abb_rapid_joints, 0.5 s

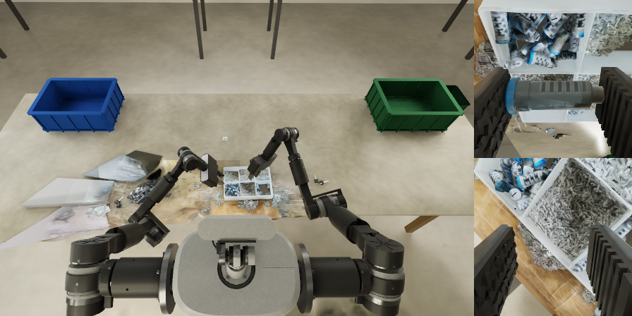R joints -48 93 75 -73 35 115 -13, 533 -88 145, -17 37 -92, 62 -68 -39, 34. L joints -118 -94 133 -99 -35 95 -149, 523 72 128, 5 -51 -86, 100 7 2, 40. Camera -146 1 1275, 57 -1 -82, 0 -100 1
T_ROB_R: MoveAbsJ [-47.7,93.2,74.8,-72.5,34.8,115.1,-13.0], vmax, fine, tool0;
T_ROB_R: g_MoveTo 34.0;
T_ROB_L: MoveAbsJ [-118.1,-94.4,132.5,-98.5,-35.5,94.7,-149.0], vmax, fine, tool0;
T_ROB_L: g_MoveTo 39.5;

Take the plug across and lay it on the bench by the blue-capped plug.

T_ROB_R: MoveAbsJ [-44.4,87.8,60.3,-75.7,34.2,116.3,-36.6], vmax, fine, tool0;
T_ROB_R: g_MoveTo 34.4;
T_ROB_L: MoveAbsJ [-119.8,-87.5,137.8,-100.0,-31.4,110.5,-141.4], vmax, fine, tool0;
T_ROB_L: g_MoveTo 27.9;
